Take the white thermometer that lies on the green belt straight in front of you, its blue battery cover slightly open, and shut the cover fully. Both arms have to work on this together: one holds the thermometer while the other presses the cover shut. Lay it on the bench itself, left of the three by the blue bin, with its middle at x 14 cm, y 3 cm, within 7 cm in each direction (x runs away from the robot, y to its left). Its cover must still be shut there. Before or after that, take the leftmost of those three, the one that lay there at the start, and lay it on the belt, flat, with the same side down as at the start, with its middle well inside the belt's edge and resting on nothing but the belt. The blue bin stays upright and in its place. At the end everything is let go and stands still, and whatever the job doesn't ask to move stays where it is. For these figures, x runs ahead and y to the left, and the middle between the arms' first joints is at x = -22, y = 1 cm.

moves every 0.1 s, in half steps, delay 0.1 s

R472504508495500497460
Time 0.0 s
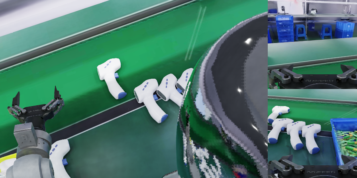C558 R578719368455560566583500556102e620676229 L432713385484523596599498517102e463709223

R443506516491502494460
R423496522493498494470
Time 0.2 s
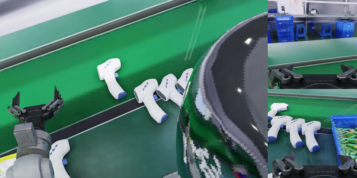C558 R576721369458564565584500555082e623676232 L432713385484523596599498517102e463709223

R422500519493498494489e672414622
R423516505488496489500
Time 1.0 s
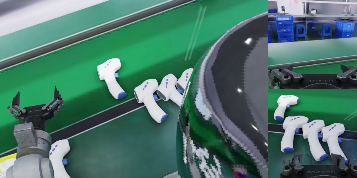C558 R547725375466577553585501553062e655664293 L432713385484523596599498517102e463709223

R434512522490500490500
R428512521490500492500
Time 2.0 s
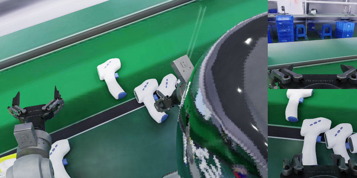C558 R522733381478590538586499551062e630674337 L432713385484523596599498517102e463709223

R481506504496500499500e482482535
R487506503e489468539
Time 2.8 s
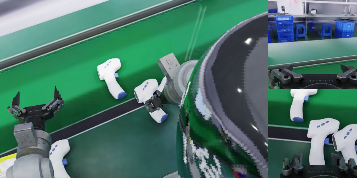C558 R517735381480592535586499551062e624669347 L432713385484523596599498517102e463709223

hold
hold
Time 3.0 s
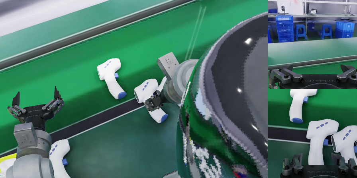C558 R517735381481592535586499551062e624668348 L432713385484523596599498517102e463709223

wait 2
R498526508
R495552513
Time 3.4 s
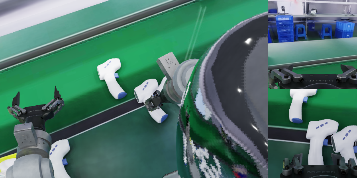C558 R516735382480591536586499551062e624668348 L432713385484523596599498517102e463709223

R499562506 Le461492489
R499556504e493488515 Le451488489
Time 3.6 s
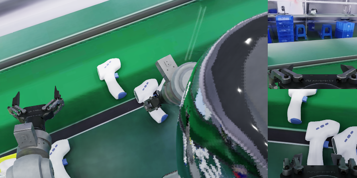C558 R516741384480591536586498551062e623669347 L432713385484523596599497517102e462708223

R499544504e493478521 L517508506490502500460
R504532511 L532516511482502496460
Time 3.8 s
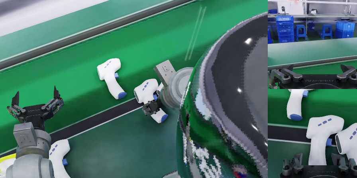C558 R515746384480592535586499551062e622669348 L433714385484525595599498517097e458708223

R503518507500502500460 L537506516482502498471e459502530
R500506500498502500460 L536510514482502498490e450500532
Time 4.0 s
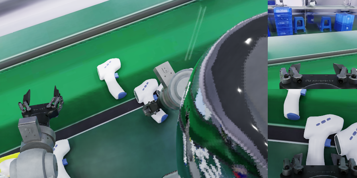C558 R516749385481591535586499551057e622668349 L436716386485532593599497516068e457709226

R498502498498500500460e496476518 L540510515482502498500
R498502498500500500460e498470520 L542514515480502498500
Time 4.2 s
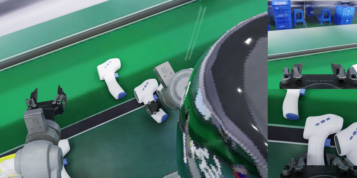C558 R515749385481592535587499550041e622667350 L440717387486539591599498516063e452709230

R502502500500500500460 L543514518480500498500e332450557
R504502499500500500460 L534522512477500503500
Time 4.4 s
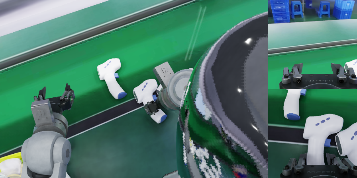C558 R515749385480592535586499550041e621665352 L445718389487545588599496517063e442706235

R500478498 L546530512478500499500
R497452495e497464522 L541532511478496499500
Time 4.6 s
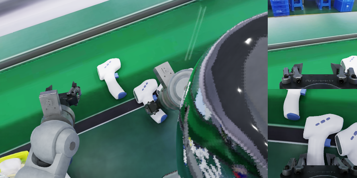C558 R515749385481592535587499550041e621664352 L450719392488551585598496517063e430703243

R491432514502498500490e498450526 L539534509479496502500e457474581
R493426531502496500490 L531530507481494502500e473480574
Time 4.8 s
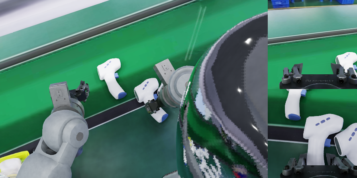C558 R515744384481592534586499550041e622661353 L455722394488557581598495518063e426701252

R497442530 L518530502484494500500
R502470548503496503490 L518528502485494501500
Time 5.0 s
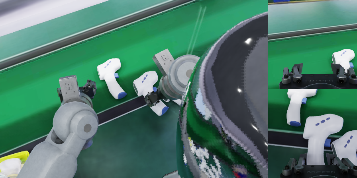C558 R515737387481592534586499551041e622657355 L460723395487561578598496520063e425700259

R506492563502492502490e508456512 L516532500485492501500e502494546
R519498580502494498490e505450515 L522530501485494501500e501490549
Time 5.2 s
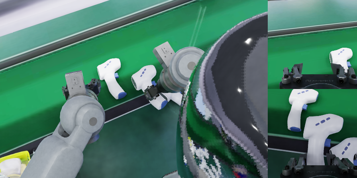C558 R514735391479592533584500554041e622655356 L463725397486564576598496522063e428700264

R516496559 L503526497487494503500
R513500552500498500490 L507528495487494501500
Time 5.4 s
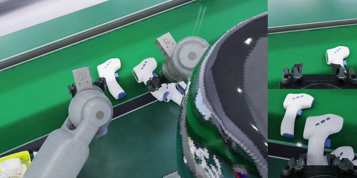C558 R516735398478592533583499556041e623651357 L466726398485566573597496523063e429700269

R511502560500494500490e497462514 L511532496487492501500e495486542
R518498584502496500490e494454517 L519532498485490501500e492480554
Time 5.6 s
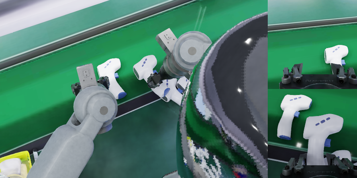C558 R517736402477592532581500558041e623649358 L469727399485568571597495525063e431700273

R514496558 L499526496489492504500
R512498556502498498490 L503528495489492504500
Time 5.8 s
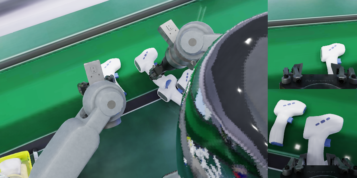C558 R518736409477592532580500560041e622646359 L472728400483570569596496528063e431699278

R509500561502492500490e483450521 L507534495487490503500e499482541
R515498581502494500490e476434525 L521534498485490501500e497476552
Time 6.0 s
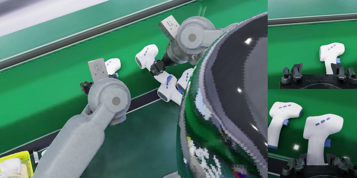C558 R519737413476592531579500562041e621643360 L475729401482572567595496530063e433699281

R515494561 L495526495489492506500
R512508556502498498490 L500530492489492504500
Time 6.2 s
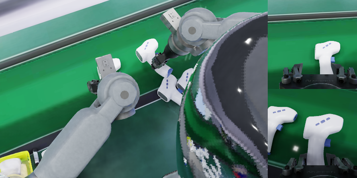C558 R520737420475592530577500563041e619638362 L478730402481574565595496532063e434697286

R510526557502494500490e471478518 L504534493487486503500e504480538
R516530567502496498490e467474519 L513534495487486501500e502472548
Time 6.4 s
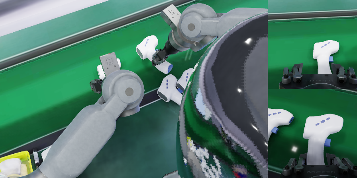C558 R520739424474592530576500565041e617637364 L480732403479575563594497535063e436696290

R513514550 L493526494491492504500
R508514539 L490530490491492504500
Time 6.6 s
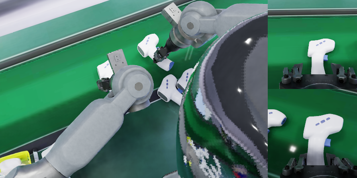C558 R522742430475592529575500566041e614635365 L484733405478576561593496538063e438694294

R503520533 L490528488491490504500e492478527
R506524528502498500490e470474516 L494526489491492504500e487472532
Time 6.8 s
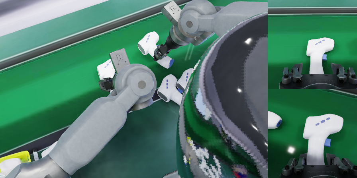C558 R522744433475592530575499566041e612635366 L486734405477577560592496539063e439693296

R505520524e470466516 L480524489490492506500
R508508526 L481526485491492504500
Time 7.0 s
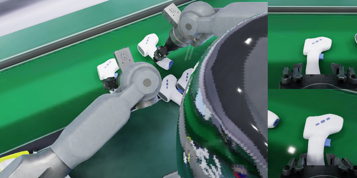C558 R522747434474592529574500567041e609634368 L487734406476577559591497541063e439691300

R505504522 L483524484491494504500
R502504517e479476510 L479522483491494504500e480476518
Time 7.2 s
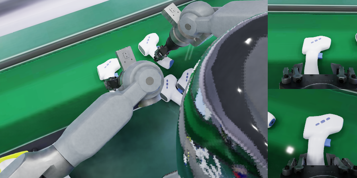C558 R523749436474592529574499567041e607633369 L488735406476578558591497542063e440691301

R503506515e475470511 L479522485493494505500e475470519
R506500520 L472520488494494507500
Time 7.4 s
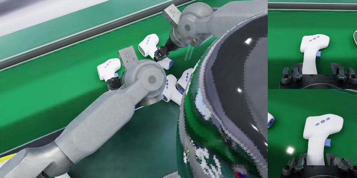C558 R523750436474592529574500567041e605632369 L489735406476578557591497542063e440689303

R506498520 L475524482491494504500
R502500517 L477522483491494504500
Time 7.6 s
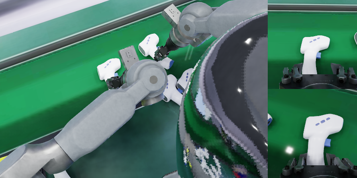C558 R523751437474592529574499567041e604631370 L490736407475578557590497543063e439688304

R501500513e480474508 L473518484493494505500e477474513
R502496511e482472506 L471518481493494505500e478480507
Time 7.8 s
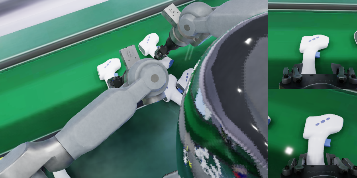C558 R523752438474592529574500567041e603631370 L490736407475578557590497543063e439687305

R505488513 L467518482493496505500
R504490511 L469522481493496505500
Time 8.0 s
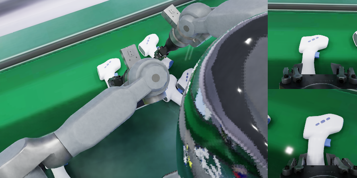C558 R523752438474592529574499567041e601629371 L491736407475578557590497543063e438685307

R502490511 L467520480493494505500
R502490511 L481514485495496503500
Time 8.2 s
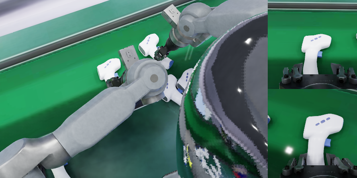C558 R523752438475592529574499567041e601629371 L488737406474579555590499544063e437685306

R501492506 L490508492
R501496504 L493504496
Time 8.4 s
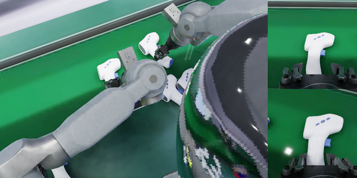C558 R523751439474592530574499567041e601628371 L487738405473579554589500545063e437685306

L497502497
hold
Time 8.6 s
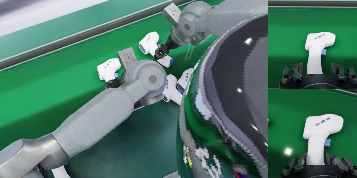C558 R523751439474592530574499567041e601628371 L487738405472580554589500545063e437685306

hold
hold
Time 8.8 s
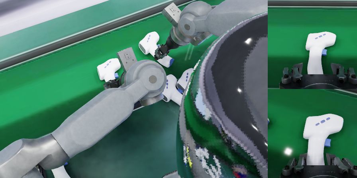C558 R523751439474592530574499567041e601628371 L487738405472580554589500545063e437685306

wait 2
R500506500 L493526513
R498514498 L488552524
R499514496502500500521 L485558523
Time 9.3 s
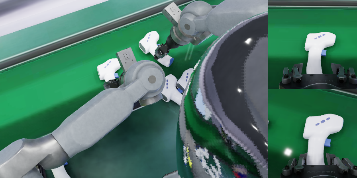C558 R523751440474592531574499567041e601628371 L486741407473579554589500545063e437685306

R501508496500500500521 L490554518
R501504496500500500519e485482505 L492542517e498490508
